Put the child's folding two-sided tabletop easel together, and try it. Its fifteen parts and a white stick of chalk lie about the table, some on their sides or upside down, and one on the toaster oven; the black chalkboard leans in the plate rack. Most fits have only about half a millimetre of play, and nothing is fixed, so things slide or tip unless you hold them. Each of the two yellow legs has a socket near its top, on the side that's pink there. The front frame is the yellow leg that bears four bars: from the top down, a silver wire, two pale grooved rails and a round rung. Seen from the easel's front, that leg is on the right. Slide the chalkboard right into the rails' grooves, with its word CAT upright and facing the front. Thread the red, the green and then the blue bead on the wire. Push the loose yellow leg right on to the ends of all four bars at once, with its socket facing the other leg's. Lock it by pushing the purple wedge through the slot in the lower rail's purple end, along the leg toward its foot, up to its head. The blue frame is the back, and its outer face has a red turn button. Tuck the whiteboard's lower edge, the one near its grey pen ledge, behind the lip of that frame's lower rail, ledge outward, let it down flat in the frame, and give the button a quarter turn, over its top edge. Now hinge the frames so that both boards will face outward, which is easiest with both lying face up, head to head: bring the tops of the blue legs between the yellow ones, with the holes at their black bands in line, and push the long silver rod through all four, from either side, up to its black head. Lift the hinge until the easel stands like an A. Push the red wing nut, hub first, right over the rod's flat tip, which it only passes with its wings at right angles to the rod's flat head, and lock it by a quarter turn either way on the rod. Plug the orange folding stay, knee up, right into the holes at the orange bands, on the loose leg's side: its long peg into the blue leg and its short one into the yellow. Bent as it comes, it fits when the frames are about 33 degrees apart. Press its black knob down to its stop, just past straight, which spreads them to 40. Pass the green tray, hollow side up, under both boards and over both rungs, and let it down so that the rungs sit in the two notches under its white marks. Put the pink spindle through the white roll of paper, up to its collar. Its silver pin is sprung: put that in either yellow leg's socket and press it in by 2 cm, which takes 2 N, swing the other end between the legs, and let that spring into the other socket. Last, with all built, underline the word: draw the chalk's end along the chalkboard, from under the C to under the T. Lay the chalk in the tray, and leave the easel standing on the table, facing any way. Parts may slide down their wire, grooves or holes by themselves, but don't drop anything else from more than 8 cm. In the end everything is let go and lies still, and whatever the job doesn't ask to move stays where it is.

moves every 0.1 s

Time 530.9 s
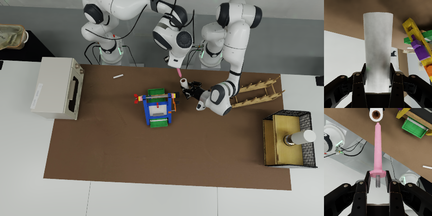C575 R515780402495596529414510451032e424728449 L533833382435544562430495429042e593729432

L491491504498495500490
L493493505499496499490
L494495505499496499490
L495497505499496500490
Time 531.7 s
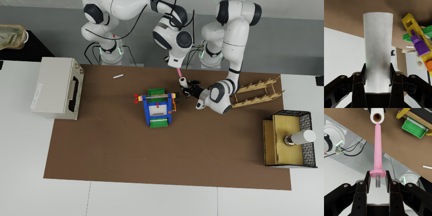C575 R515780402495596529414510451032e424728449 L531830383433544560431495427042e592728435

L498501501
L500502499
L500502498
L501501498
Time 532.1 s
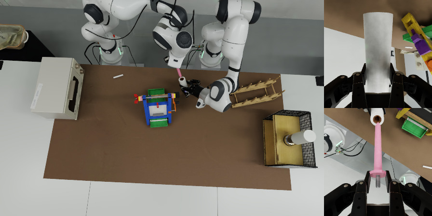C575 R515780402495596529414510451032e424728449 L531831384433545559432495427042e592727437

L501501498
L500500498
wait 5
R501502499501500500490
R504502497502499501490
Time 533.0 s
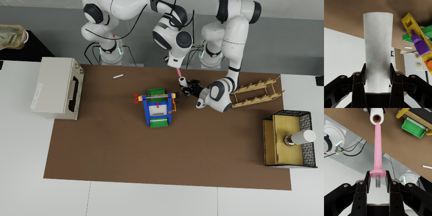C575 R515780402495596529414510451032e424728449 L531831384433546558433495426042e592727437

R505504496503499501490
R508505495503499501490
R509506493
R510506493
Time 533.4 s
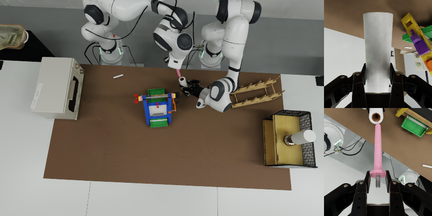C575 R515781402493595530414510451032e424728448 L531831384433546558433495426042e592727437

R510505493
R510505493
R510505492
R510505492
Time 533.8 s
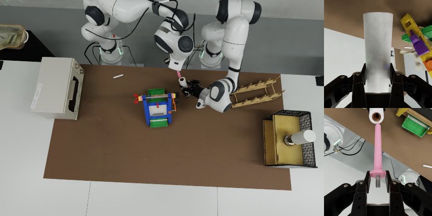C575 R515783402493595531414510451032e425729447 L531831383433545558433495426042e592728437

R511506491
R511506491
R512507490
R512507490
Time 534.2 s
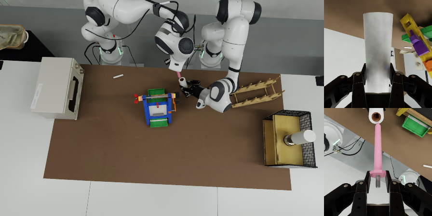C575 R515785401492594532413510451032e426729447 L531831383433545558433495426042e592728437

R512507490
R512508490
R511506490
R511505491
R511505491
R511505491
R511505491
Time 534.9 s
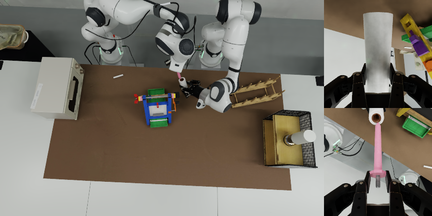C575 R516785401492594532413509451032e426730446 L531831383433545558433495426042e592728436

R511505491
R511504491 L500499502
R510504493 L500498503
R508504495 L499497503
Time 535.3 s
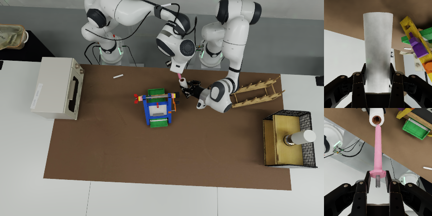C575 R517786400492595532414510451032e427730445 L532832383433546558433495426042e592728436

R507504496 L498497503
R506504497 L498496503
R506504497 L498496503
R505504498 L498496503
R505504498 L498496503
R505504498 L498496503
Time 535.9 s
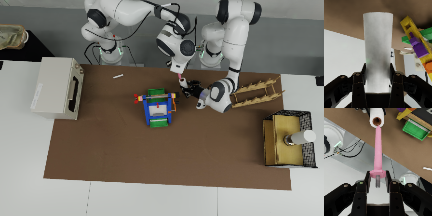C575 R517785399493595531414510451032e427731445 L531832383433546558433495426042e592728436

R505505498 L498496502
R505505498 L499497502
R504506498 L499497501
R504506499 L499497501
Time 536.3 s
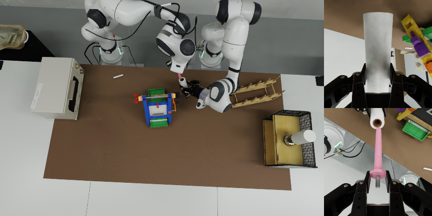C575 R518785399493595531414510451032e427731445 L531831383433546559432495427042e592728436

R504507499 L499497500
R504507499 L500498500
R504508499 L500498500
R503508499 L500498500
R503508499
R503508499
R503508499
R503504499
R502499498
R504500501
R504502504
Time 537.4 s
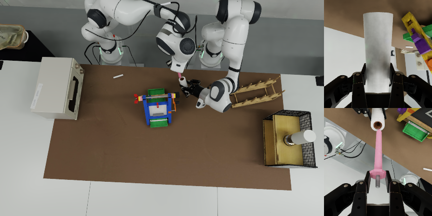C575 R518783399494595530414511450032e427731445 L531830384433545559432495427042e592727437

R502506506 L500502498
R499508508 L500503498
R497508506 L500503497
R494508505 L500503497
R495507502 L500503497
R495506499 L500503497
R498505499 L500503497
R501504500 L500503498
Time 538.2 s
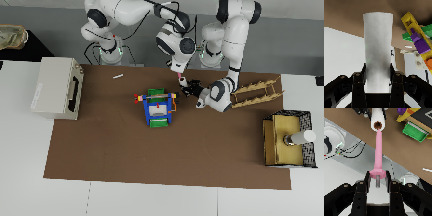C575 R518783398494595530414510450032e427731445 L531830384433545559433495426042e592727437

R503505503 L501503499
R504506506 L500503499
R502508507 L500503499
R500510509 L500503499
R498511507 L500502499
R496512505 L500502499
R496511505
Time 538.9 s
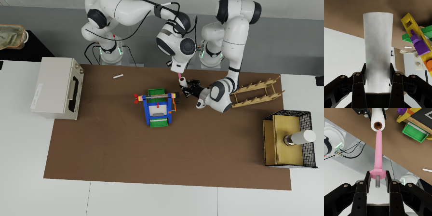C575 R518784398494595530414510450032e428731445 L531831383432545558433495426042e592728437

R497510503
R497509500
R497509500
R500509502
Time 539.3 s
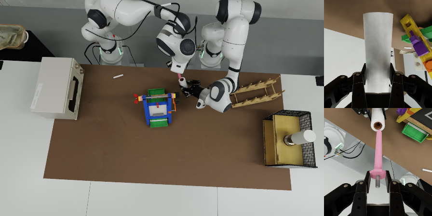C575 R518784398494595530414510450032e428731444 L531831383432545558433495426042e592728437

R502510504
R502510504
R502510504
R502510504
R502510504
R502510504
R501510504
R501509504
R501509503
R501509503
R501509503
R501509503
R501509503
R501509503
R499505505
R498500507
R496495508
R494491510
R492488511
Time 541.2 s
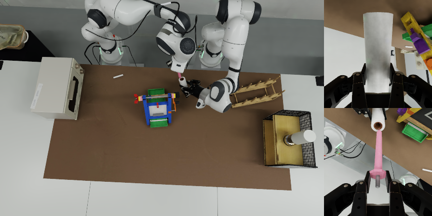C575 R518783398494595530414510450032e427731445 L531830384433545559432495427042e592728437

R491486513 L501503500
R491488512 L501505499
R491489511 L501507498
R491490511 L501507498
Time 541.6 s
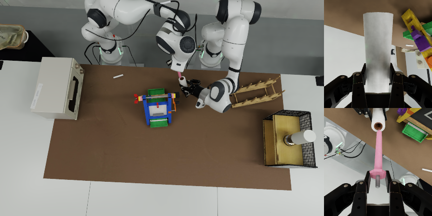C575 R518782398494595529414510449032e427731445 L531829384433544560431495427042e592728437

R491490511 L501507498
R491491511 L501507498
R491491511 L501507498
R491491511 L501507498
R493492509 L501505498
R495495506 L500503499
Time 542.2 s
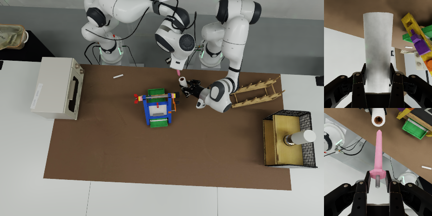C575 R517780400493595530415510449032e427730446 L531831384433545559432495427042e592728437

R497499503
R498502501
R499504500
R499504500
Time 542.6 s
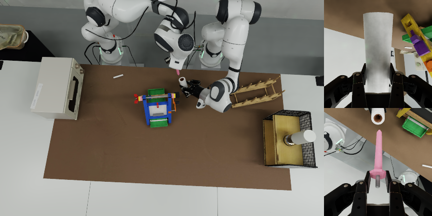C575 R516779401493595531414511450032e426730446 L531831383433545558433495426042e592728437

R500502501
hold
hold
hold
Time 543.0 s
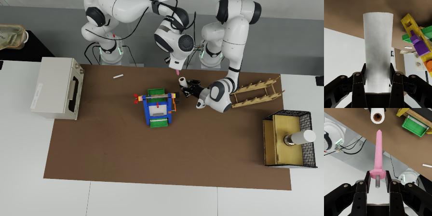C575 R516780401493595532414510450032e426730446 L531831383433545558433495426042e592728437

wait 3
R501501499
R501501499
R504503497499500496490
R506504495499500492490
R504506495499500493490
